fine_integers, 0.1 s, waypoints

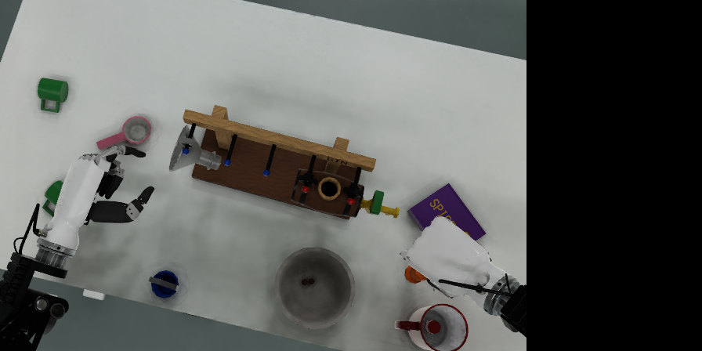R 343 -206 79, -35 18 -92, 46 89 0, 25, tips -57 133 162, -66 180 181, -59 123 127, -78 125 114, -99 131 105. L 364 233 108, 54 -81 -24, 83 47 30, 46, tips 5 113 197, 4 190 200, 20 129 150, 41 136 144, 62 141 138. Camera 199 -2 1002, 23 7 -97, 28 -96 0
34348,-20609,7883,-6507,-26646,-1368,2489,-5682,13261,16223,-6595,17967,18118,-5944,12301,12657,-7835,12450,11431,-9861,13139,10453,36447,23317,10756,11063,14661,-4771,4573,493,11259,19694,435,18998,20026,1966,12883,14969,4093,13564,14403,6194,14140,13837

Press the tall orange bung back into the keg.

34709,-19850,11453,-6512,-26793,-1397,0,-5682,13260,16223,-6596,17941,18117,-5944,12301,12657,-7835,12450,11430,-9861,13139,10453,35543,26045,10018,13502,15083,-4853,5363,493,11259,19694,435,18998,20026,1966,12883,14968,4092,13564,14399,6194,14140,13837
